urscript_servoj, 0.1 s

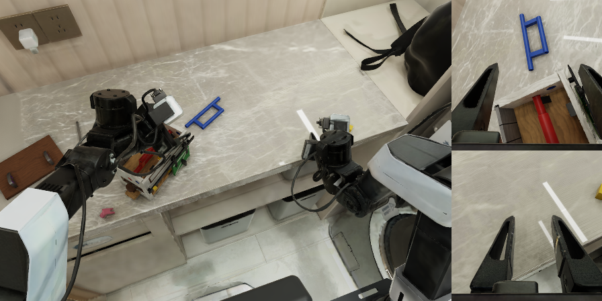R joints 8 112 -25 -61 -27 16, 409 -352 43, 83 -34 -44, -40 -92 -4, 34. L joints -31 130 -108 7 -18 44, 497 -9 141, 51 -69 -52, -85 -32 -41, 76. Camera 81 10 675, 49 -16 -85, -31 -95 0
servoj([0.1364, 1.9479, -0.4437, -1.0686, -0.4753, 0.2865]) # right
rq_move(168) # right
servoj([-0.5390, 2.2678, -1.8896, 0.1236, -0.3200, 0.7662]) # left
rq_move(62) # left

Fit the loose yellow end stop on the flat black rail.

servoj([0.0584, 1.9518, -0.5152, -0.9566, -0.5153, 0.3260]) # right
rq_move(166) # right
